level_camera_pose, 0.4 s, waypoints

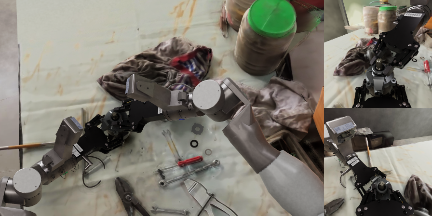R -107 939 398, -85 53 7, 8 0 100, 30. L -119 991 394, 72 27 64, 67 0 -75, 61. Camera 1043, 0 91 41, 100 0 0
R473735349415553507508500600030 L470748349572527564567500425061

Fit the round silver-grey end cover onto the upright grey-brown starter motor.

R473735349415553507508500600042 L470748348571528564567500426070
